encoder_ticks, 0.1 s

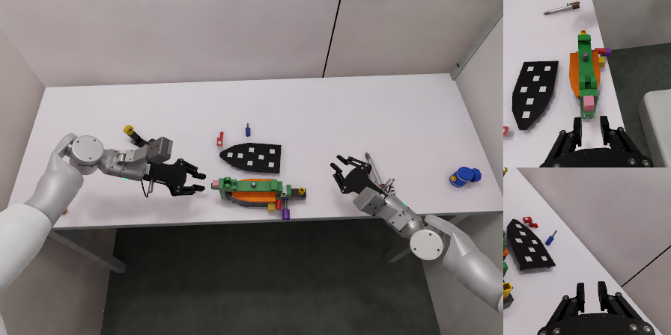R joints 56 62 -94 -86 27 -30 -17, 544 -207 142, 78 62 -8, 51 -56 65, 17. L joints -72 41 91 -52 -54 -14 -68, 508 127 111, 0 -86 -52, -100 2 -4, 24. Camera 147 -7 867, 47 1 -88, 0 -100 -1
2682,2752,975,1075,2356,1708,1857,17,1225,2513,3089,1455,1429,1891,1273,24

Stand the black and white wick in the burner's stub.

2574,2789,1012,1056,2491,1682,1836,16,1221,2518,3086,1454,1427,1890,1271,24
